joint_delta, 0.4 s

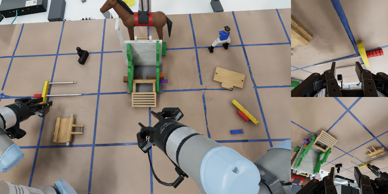R joints 120 -108 136 -160 -85 168, 332 -4 269, 53 41 -75, -67 74 -7, 43. L joints -45 -105 -145 0 52 243, 497 452 55, 62 -24 -75, 40 91 4, 43. Camera 175 -20 791, 40 4 -91, -2 -100 -5

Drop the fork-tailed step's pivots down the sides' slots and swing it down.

R500500500500500500501 L507553504347489654501
